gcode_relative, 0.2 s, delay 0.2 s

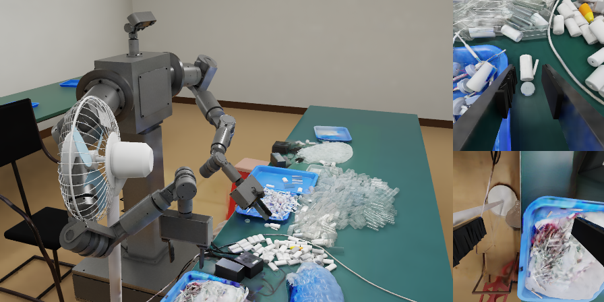R 407 -532 83, 0 -1 -100, 100 3 0, 96. L 557 -86 52, 71 -6 -70, -8 -100 1, 27. Camera 936 -1617 900, -32 88 -34, 94 34 0

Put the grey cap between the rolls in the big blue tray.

T1 G91 G1 X0.0 Y0.0 Z0.0 A0.0 B0.0 C0.0 S95.7
T2 G91 G1 X-0.6 Y0.7 Z-10.7 A0.0 B0.0 C0.0 S25.1
